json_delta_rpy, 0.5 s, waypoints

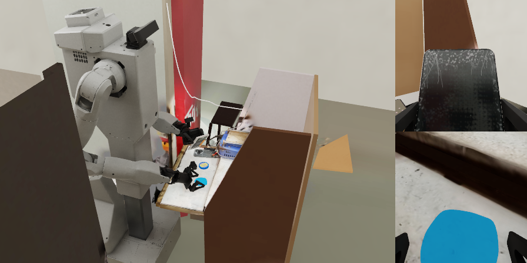R 383 40 12, 65 60 -46, 67 -74 -4, 89. L 359 90 243, 75 -61 25, -63 -77 3, 73. Camera 912 -1376 1370, -29 77 -56, 93 36 0

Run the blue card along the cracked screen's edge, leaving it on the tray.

{"right": {"position": {"x": 0.0, "y": 2.1, "z": -4.3}, "rotation": {"roll": -0.2, "pitch": 0.0, "yaw": -0.1}, "grip": 1.00}, "left": {"grip": 0.62}}
